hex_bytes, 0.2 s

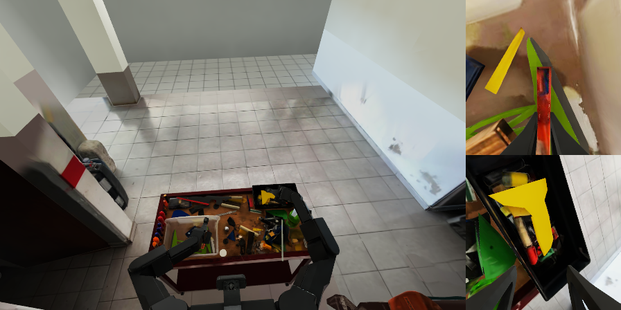R 270 1078 682, -2 85 53, 35 -49 80, 52. L -197 1223 473, 6 97 25, 97 -1 -23, 13. Camera 1264, -2 72 70, 100 2 0

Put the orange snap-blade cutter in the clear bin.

8008008008008008007927F18058108058087FCFFF
